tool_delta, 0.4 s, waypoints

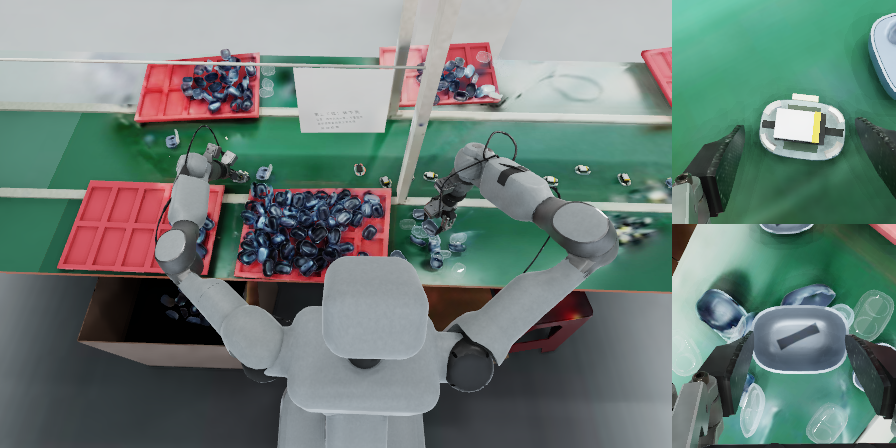R 309 1123 588, -17 98 -12, -50 2 87, 62. L -377 1235 875, 25 85 47, 89 0 -46, 70. Camera 1247, 0 88 47, 100 0 0

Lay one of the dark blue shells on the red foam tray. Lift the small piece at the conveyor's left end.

R500500500500500500485 L499501502500499500501
